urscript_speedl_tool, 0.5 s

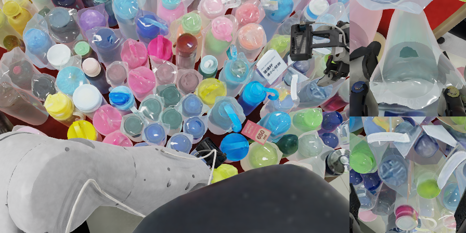R 322 756 288, -20 98 2, 11 0 99, 107. L 17 911 16, -1 100 1, 67 2 -75, 55. Camera 1049, 0 98 21, 100 0 0

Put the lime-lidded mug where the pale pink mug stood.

speedl(in_tool([-0.011, 0.012, -0.006, 0.00, 0.00, 0.02]), a=5) # right
rq_move(28) # right
speedl(in_tool([0.004, 0.001, 0.035, 0.00, 0.00, 0.00]), a=5) # left
rq_move(224) # left
